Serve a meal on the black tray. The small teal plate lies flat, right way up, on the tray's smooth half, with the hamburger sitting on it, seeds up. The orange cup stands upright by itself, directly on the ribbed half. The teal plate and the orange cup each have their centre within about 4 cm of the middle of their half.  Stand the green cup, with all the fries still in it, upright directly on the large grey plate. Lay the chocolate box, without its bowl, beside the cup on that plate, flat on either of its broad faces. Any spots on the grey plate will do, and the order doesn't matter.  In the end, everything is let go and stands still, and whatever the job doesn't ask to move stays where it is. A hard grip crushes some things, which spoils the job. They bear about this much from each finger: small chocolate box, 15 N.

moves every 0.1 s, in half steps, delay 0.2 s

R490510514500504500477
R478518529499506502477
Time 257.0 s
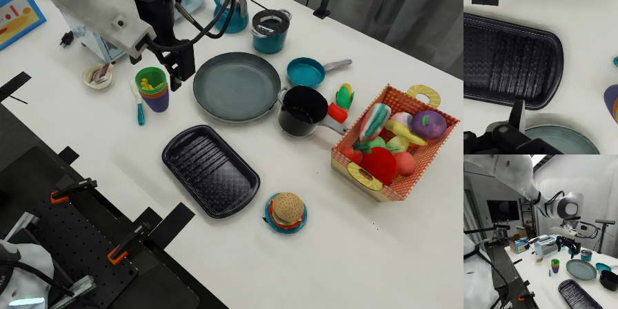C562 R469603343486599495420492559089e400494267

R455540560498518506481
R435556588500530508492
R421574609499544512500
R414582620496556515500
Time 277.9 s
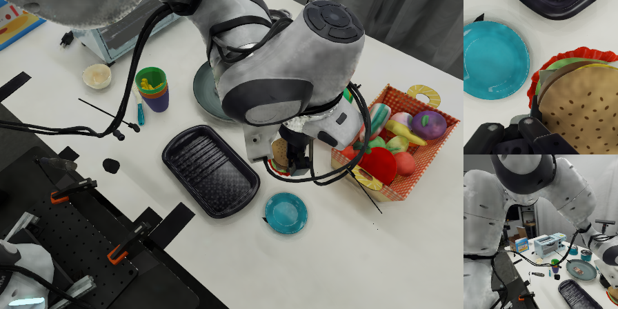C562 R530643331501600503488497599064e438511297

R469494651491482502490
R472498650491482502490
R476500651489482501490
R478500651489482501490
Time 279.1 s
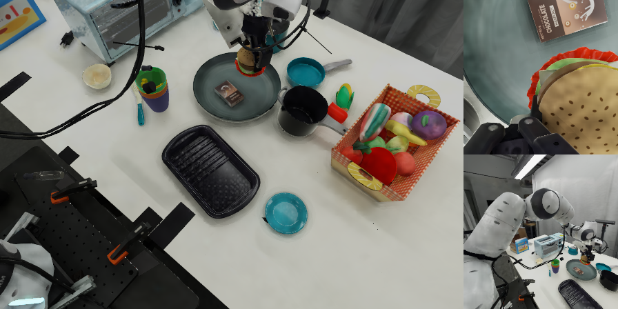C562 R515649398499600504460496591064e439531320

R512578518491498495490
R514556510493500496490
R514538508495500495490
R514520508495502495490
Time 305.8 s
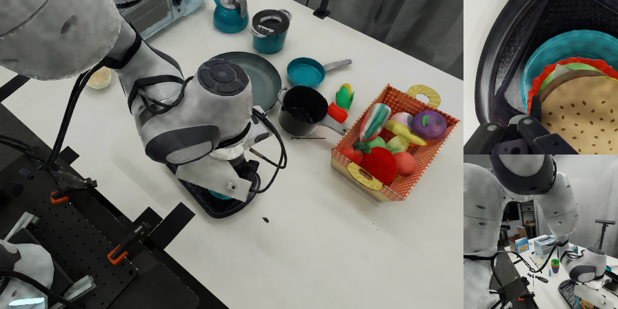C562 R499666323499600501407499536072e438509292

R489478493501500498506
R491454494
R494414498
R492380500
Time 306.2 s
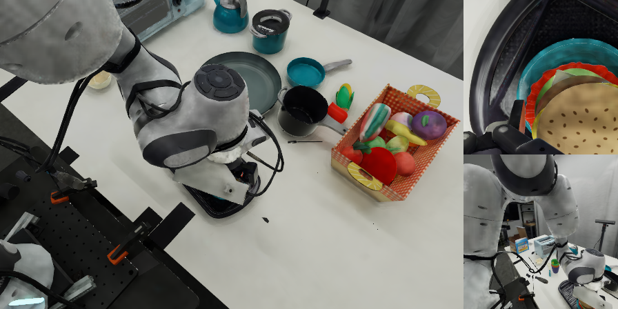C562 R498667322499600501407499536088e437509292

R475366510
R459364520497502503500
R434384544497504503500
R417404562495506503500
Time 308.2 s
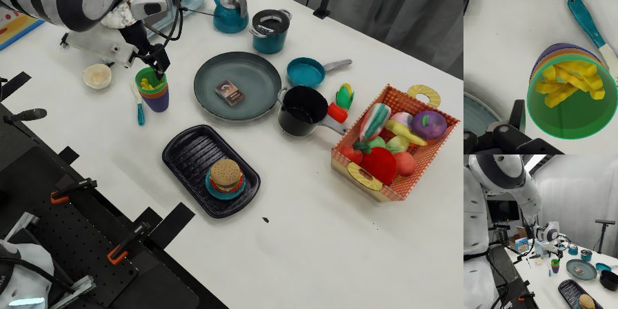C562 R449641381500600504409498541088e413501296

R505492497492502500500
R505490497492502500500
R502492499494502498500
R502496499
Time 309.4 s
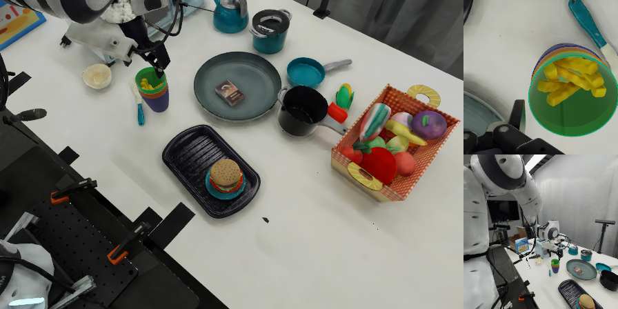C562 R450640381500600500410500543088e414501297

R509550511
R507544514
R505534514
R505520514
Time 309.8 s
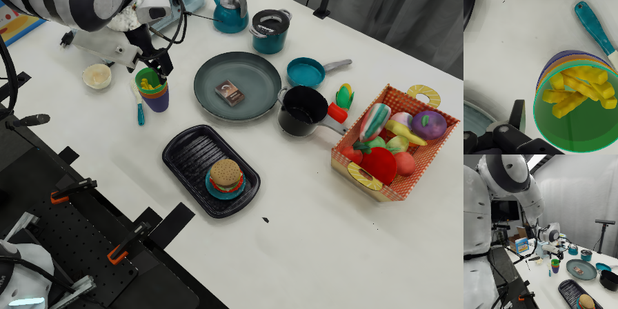C562 R451646380499600498410500543088e416503300

R505510514
R505504514
R503500511
R503500511
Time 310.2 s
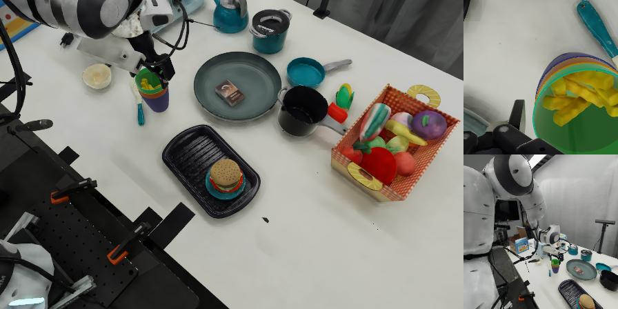C562 R451649381499600498410500543088e417505302

R503502511
R502502507
R499502502
R498502499
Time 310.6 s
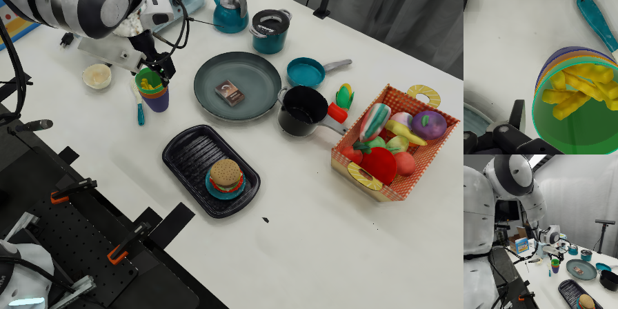C562 R451649382500600500410500543088e418505302

hold
R499500496
R499500496
R499500496
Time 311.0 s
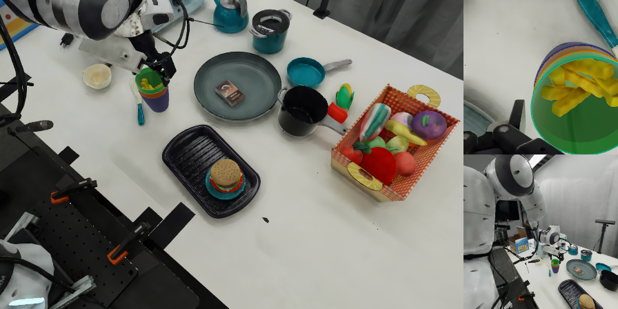C562 R451649382500600501410500543088e418505302

R499500496
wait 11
R500496500498500499460
R500496500498500499460
R499496498498500501460
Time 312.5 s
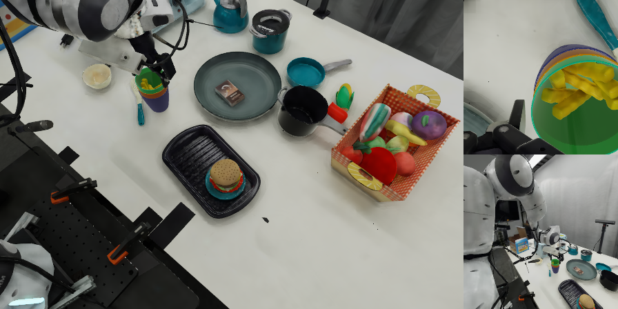C562 R451649382500600501410500543084e418505302

R499498498498500501460
R499498498498500501460
R499498498498500501460
R499476498
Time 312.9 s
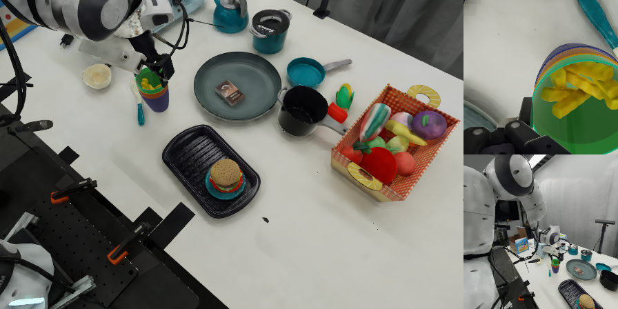C562 R451649382501600501410500543077e418505302

R499456498
R500416500
R499386504
R508384508
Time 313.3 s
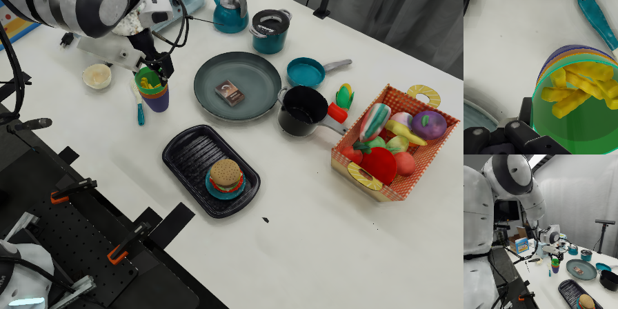C562 R452645381501600499410501543077e416503299

R517394513
R559430526503502505490
R601460540501504504490
R642490551500506506490
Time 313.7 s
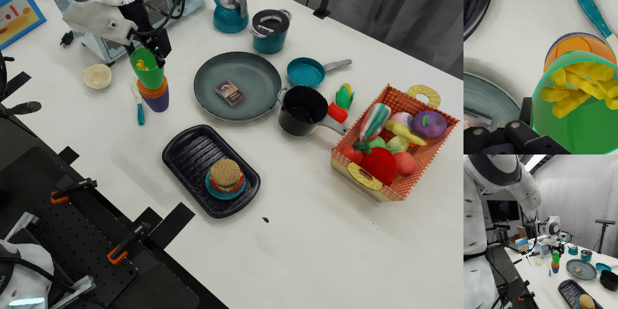C562 R454629382502600500410502544077e412500293

R666512562500508506490
R675530572500510508490
R677540579500510508490
R674548583500510508490
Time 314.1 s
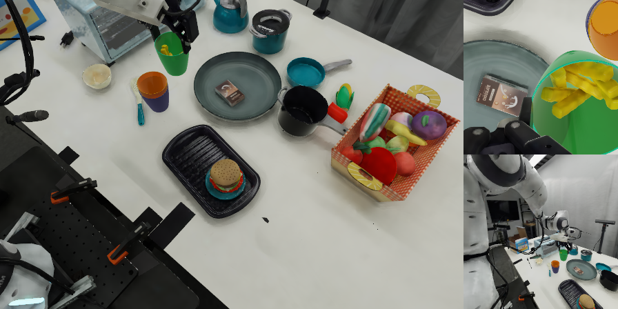C562 R476624386503600500413503549077e418503297

R672554584500510508490
R653570579500508508490
R637584575500506508490
R606606566502504507490
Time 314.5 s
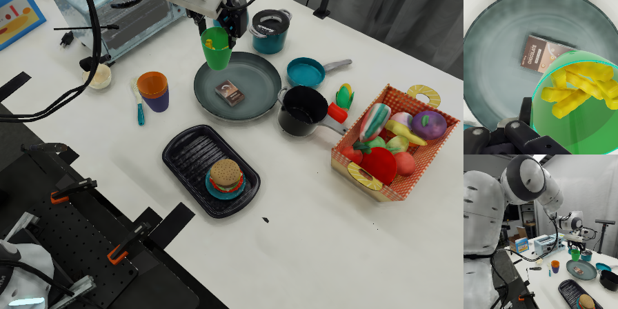C562 R500628393503600499417503555077e430513307

R584622558502504507490
R554622546502502507490
R536614537504500507490
R523590531505500505490
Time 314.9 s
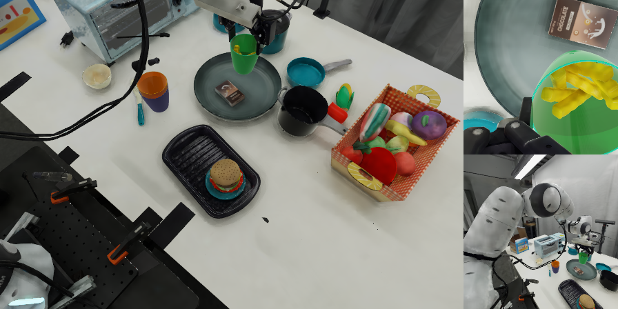C562 R513641398502600497419503558077e440526315

R519570528507498504490
R517552528508498502490
R516542525508498502490
R515532523508498502490
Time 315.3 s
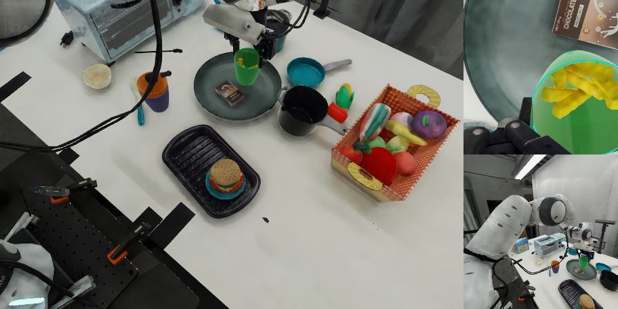C562 R514651399500600496419503558077e443533319

R513528522508498502490
R513526520508498502490
R511524520508498502490
R511526520508498502490
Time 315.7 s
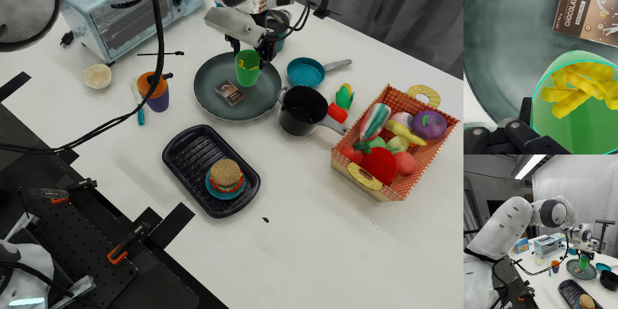C562 R514652400501600496419503558077e444535320

R510524517506498502490
R508518510
R504508507
R501500504
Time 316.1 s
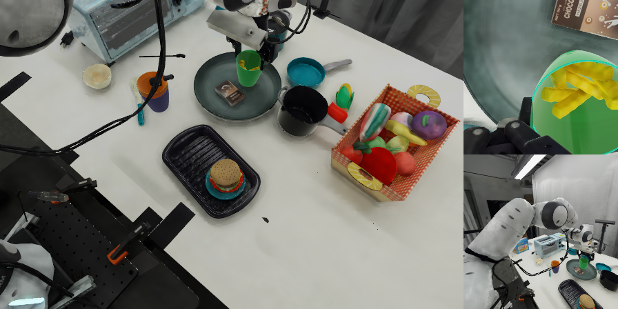C562 R516655402500600499418501558077e445537320

R499494504
R496494501
R494496498
R495498496
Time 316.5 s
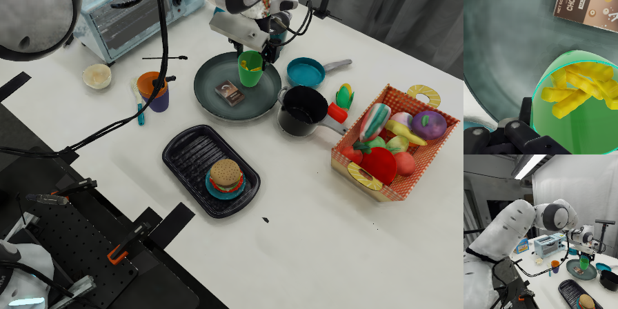C562 R517655403500600500418500558077e445538321

R495498496
R495498495
R495498495
R495498495
R495498495
R495498495
R495498495
R495498495
R497498495
R497498495
R497496495
R497496495
R499496498
hold
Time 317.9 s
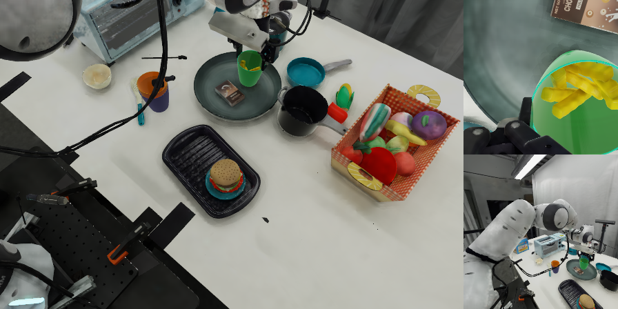C562 R516655402500600500418500558077e445538321

hold
hold
hold
hold
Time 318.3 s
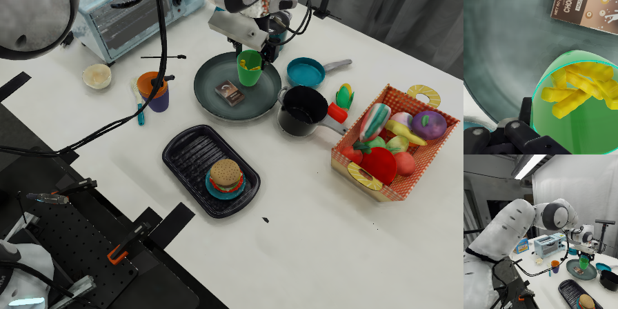C562 R516655402500600499418500558077e445537320

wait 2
R502500501500500500514
R502500501500500500512
R502500501500500500511
R502500501500500500505
R500482500
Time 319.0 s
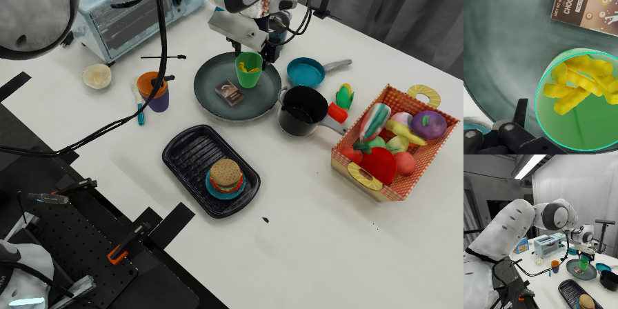C562 R516655402500600499418500558089e445537320

R500466500
R475454493
R448448486
R403458469500496500500
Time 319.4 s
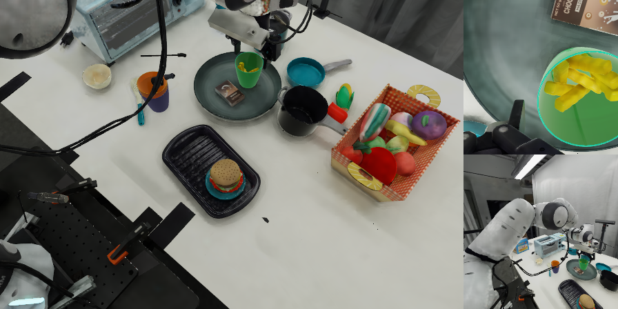C562 R516652402500600500418500558089e444535319

R367466454500492500500
R343478445501490496500
R334484440502488494500
R330488433502486494500
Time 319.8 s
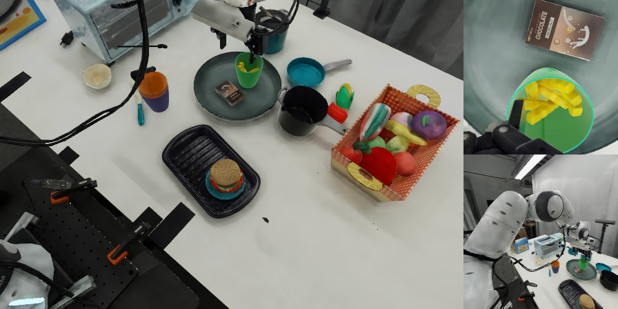C562 R501646399497600499416498554089e438525315

R333488430504484493500
R340488432504486493500
R345486431504488493500
R367486441504490493500
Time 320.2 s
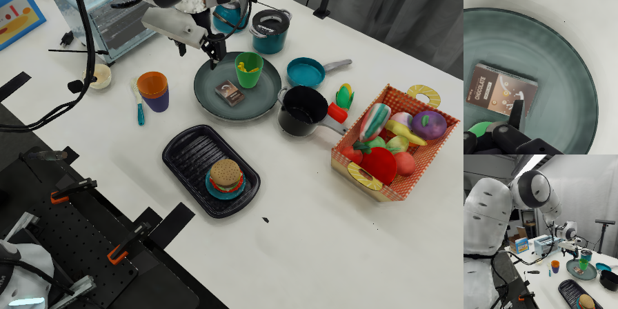C562 R475646391497600498412498547089e427513309

R387486451506492493500
R421486464506496493500
R445488475506498493500
R473490486506500493500
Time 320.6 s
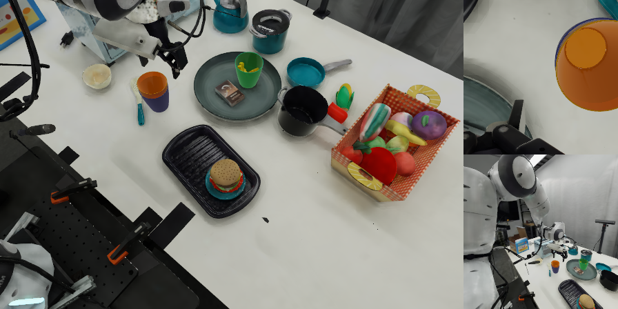C562 R454645384497600497410498543089e419505302

R492494498506502493500
R503496505506502493500
R508498510508502494500
R507498512508500494500
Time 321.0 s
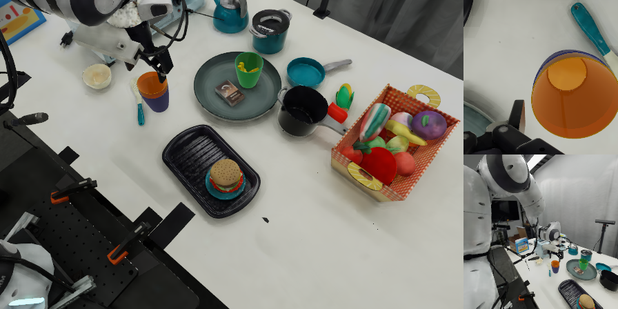C562 R450644381498600497409499542089e415503299

R508498510505500495500
R506496508
R505496505
R503498503
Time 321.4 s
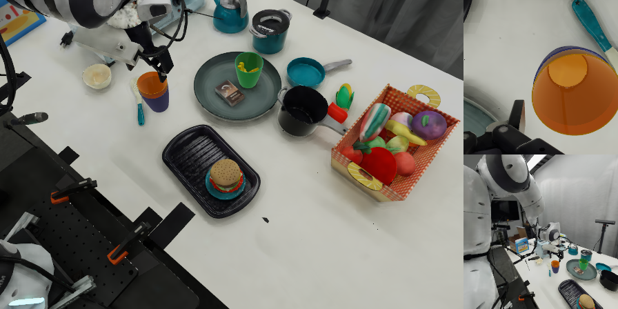C562 R451644382499600499409500542089e415503299

hold
hold
hold
hold
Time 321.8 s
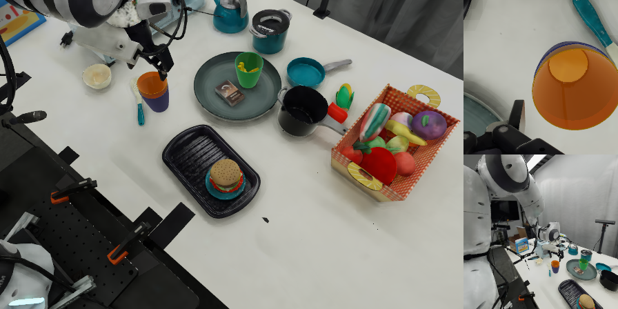C562 R451643382500600500409500542089e415503299

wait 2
R500520500
R501538502
R501550502
R501560504
R502554507
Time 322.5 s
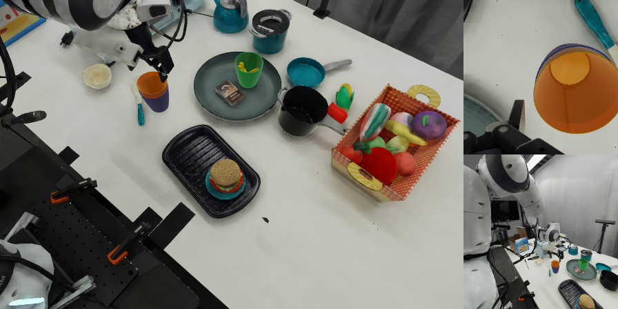C562 R451645381500600500409500542089e416503300

R502546509
R504532509
R503520511
R503514511
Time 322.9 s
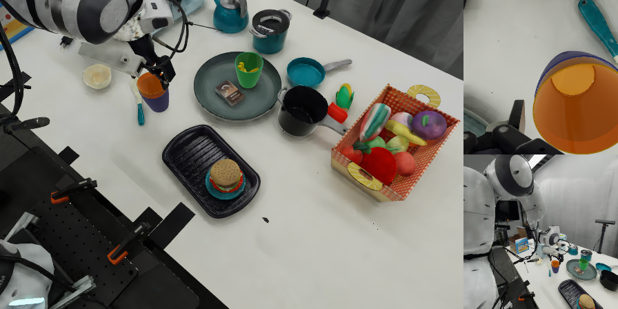C562 R451651381500600500409500542089e417505303

R503510511
R503510511
R506510510
R506510510
R506510510
R504506507
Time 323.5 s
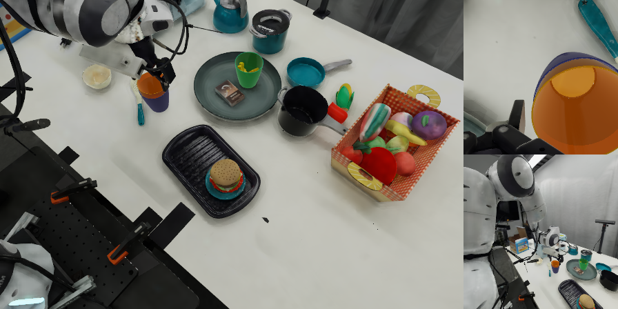C562 R451652381500600500409500542089e418506304

R503504505
hold
hold
hold
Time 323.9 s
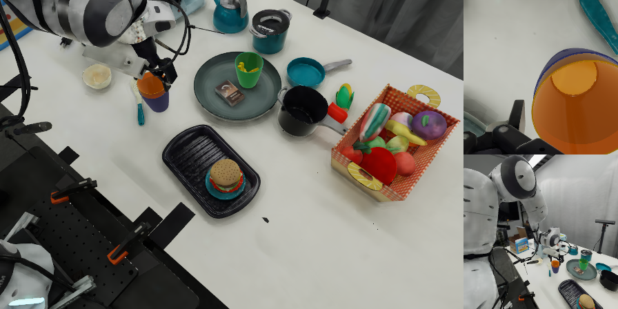C562 R451653382500600499409500542089e419507305

hold
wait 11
R499496498500500500460
R499496498500500500460
R499496498500500500460
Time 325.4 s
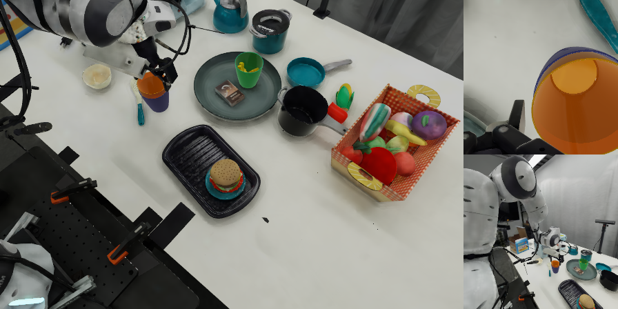C562 R451653382500600500409500542085e419507305

R499496498500500500460
R499496498500500500460
R499496498500500500460
R497478497
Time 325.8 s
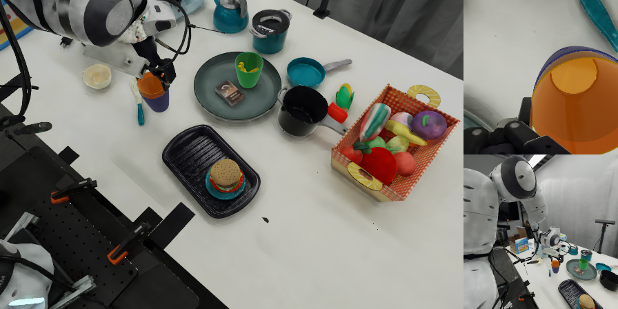C562 R452653383500600500409500542078e419507305

R497462497
R497424495
R495394495
R497390487
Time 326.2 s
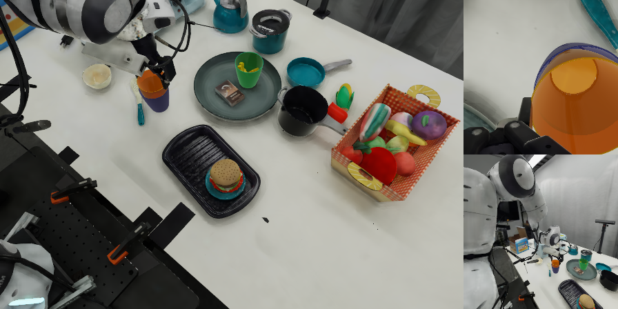C562 R452649383501600500409500542078e417505302

R501396482
R520428449
R540456420
R564486385
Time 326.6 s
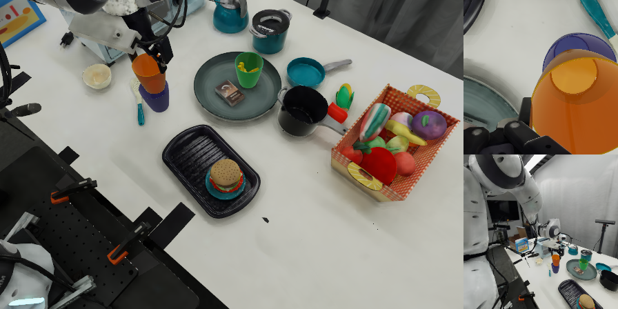C562 R454634381502600500410502543078e412500294

R580504366
R583518361
R582526365
R575540384505498504490
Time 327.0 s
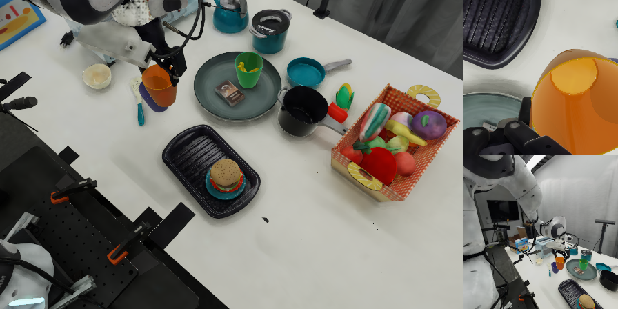C562 R466633362501600498410502544078e411497286

R569554399508498502490
R553572427508498502490
R541588449506496502490
R527592476
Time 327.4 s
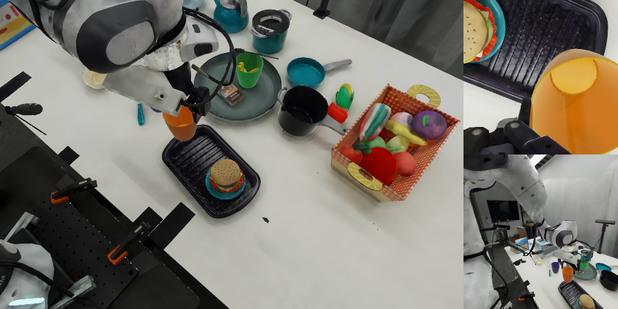C562 R477639344500600498410501544078e414497283

R518590495
R515576506
R514560510
R515544512
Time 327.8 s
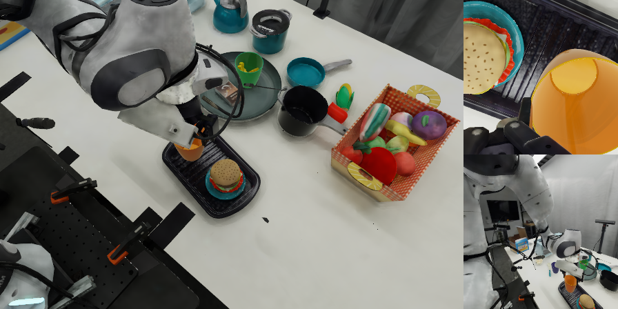C562 R478650339500600498410500543078e419499287

R515532514
R517522515
R516516517
R516514517
